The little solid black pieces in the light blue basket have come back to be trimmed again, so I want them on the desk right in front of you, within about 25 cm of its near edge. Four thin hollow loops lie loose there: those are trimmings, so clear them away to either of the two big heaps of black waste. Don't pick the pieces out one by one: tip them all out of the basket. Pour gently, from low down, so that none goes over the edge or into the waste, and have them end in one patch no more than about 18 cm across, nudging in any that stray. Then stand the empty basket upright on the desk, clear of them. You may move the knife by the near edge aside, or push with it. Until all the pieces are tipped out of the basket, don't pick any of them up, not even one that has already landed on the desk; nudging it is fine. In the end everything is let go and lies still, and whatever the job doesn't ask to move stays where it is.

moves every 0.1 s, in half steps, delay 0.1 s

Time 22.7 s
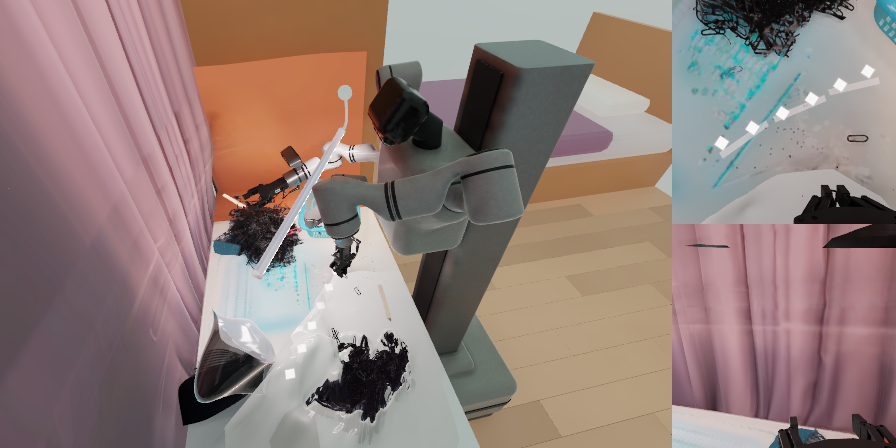C542 R427675474414527457455501590062e546636493 L506702418499600501570500571010e502598369

L523494445492500497491
L527492431488500496491
L512494459492498499491
L512490461494500499491e504510474
L519486444490500496491e504510464
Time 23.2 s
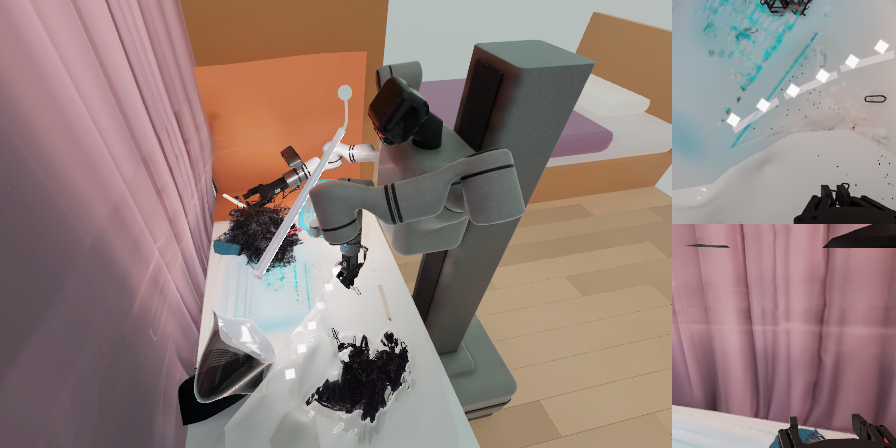C542 R427675474414527457455501590062e546636493 L511700405500600494571504570010e501597363

L521484432488498496491
L510490463494498499491
L506486458492500499491
L509480443490500496491
L509476429488498496491e507504457
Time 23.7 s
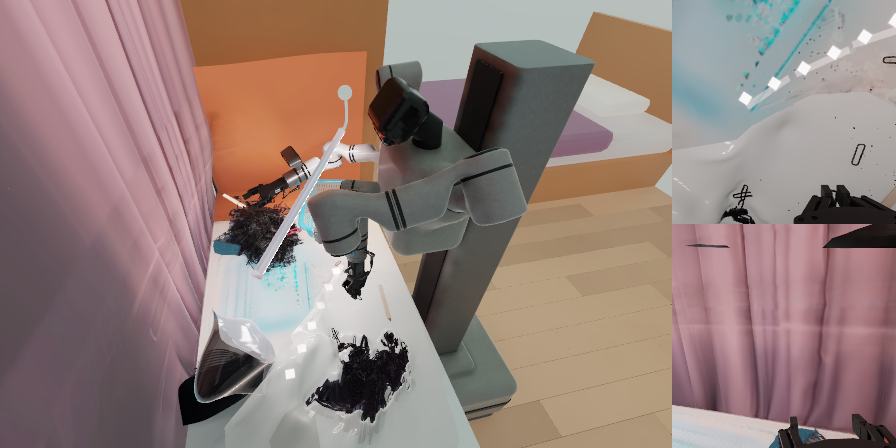C542 R427675474414527457455501590062e546636493 L515696392503599486571508570010e501597356

L502486458492498499491e509516469
L502488458492498499491
L505482444490500498491
L503478428486500498491
L502488458492500499491e508506473
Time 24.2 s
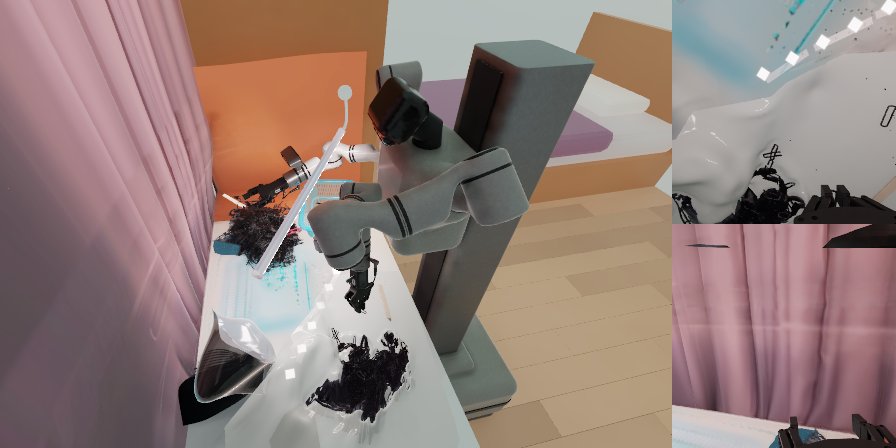C542 R427675474414527457455501590062e546636493 L517691377505597476571513569010e502596348

L500494458492498499491e513514470
L505494442490498496491
L503492426488498498491
L503500426488498498491
L503506428488500498491e523516459
